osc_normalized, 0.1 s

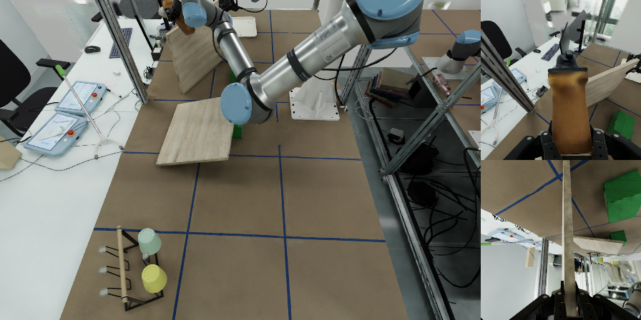R 568 -408 312, 48 80 -35, -86 52 0, 19. L 678 17 478, 37 -52 -77, -82 -57 -1, 55. Camera 374 1121 1000, 3 -57 -82, -100 -3 -1

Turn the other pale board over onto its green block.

[0.003, 0.008, 0.009, -0.005, 0.004, -0.003, 1.00, -0.014, 0.017, 0.002, 0.001, 0.005, 0.007, 0.66]
